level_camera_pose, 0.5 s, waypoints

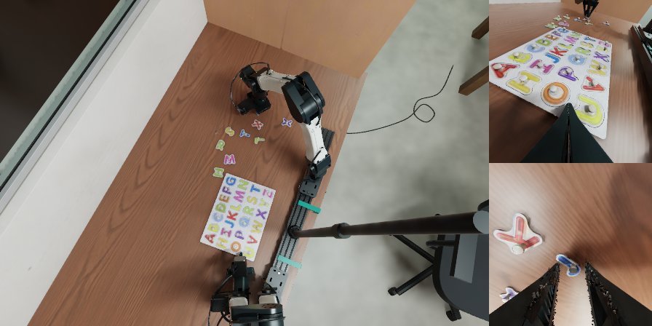R 69 1097 589, 0 100 1, -51 -1 86, 36. L -8 1097 -47, 1 47 88, 99 -13 6, 0. Camera 1115, 0 96 29, 100 0 0
R517774397500600501449499586036 L498774238501547588599487506000

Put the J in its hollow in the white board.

R517774397500600501448499586000 L499779235502558582599486507000
